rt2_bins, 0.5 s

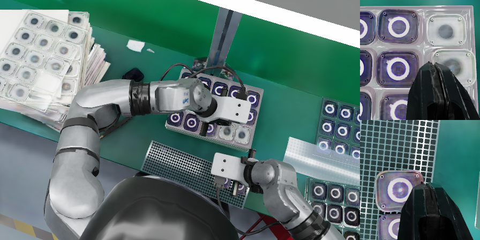R 175 -72 26, -8 41 -91, 98 21 1, 1. L 279 -27 65, 10 -59 -80, -99 -17 0, 1. Camera 102 20 720, 20 9 -98, 43 -90 0

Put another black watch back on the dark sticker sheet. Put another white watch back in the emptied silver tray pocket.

0 128 128 126 127 128 128 211 128 128 126 127 129 128 212
